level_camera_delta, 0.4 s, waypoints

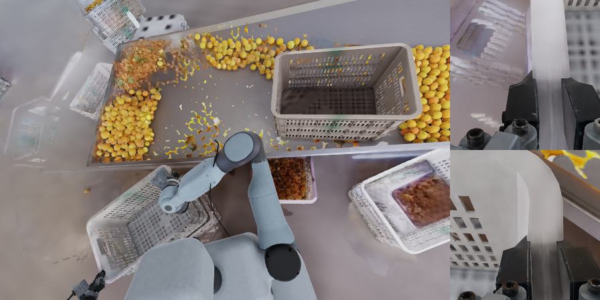R -522 907 243, -45 71 54, 76 -1 65, 15. L -826 897 -210, -39 70 59, 83 -1 56, 12. Camera 1429, -23 91 34, 97 25 0

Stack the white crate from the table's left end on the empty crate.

R495496503502500502485 L494502499500500502488
